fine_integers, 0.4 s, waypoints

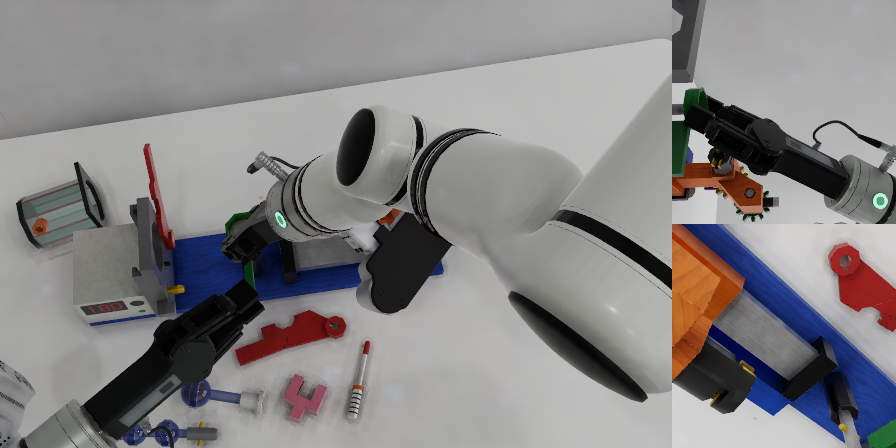R 456 92 115, 35 35 -87, -71 70 0, 36. L 330 95 235, 55 -83 5, -2 5 100, 20. Camera 110 55 785, 45 -7 -89, -15 -99 0
45618,9178,11536,-10199,24400,2691,3568,33020,9475,23473,14687,4486,4613,2036

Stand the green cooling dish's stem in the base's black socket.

45549,9171,10321,-10209,24409,2697,0,33011,9475,23453,14688,4494,4608,2166
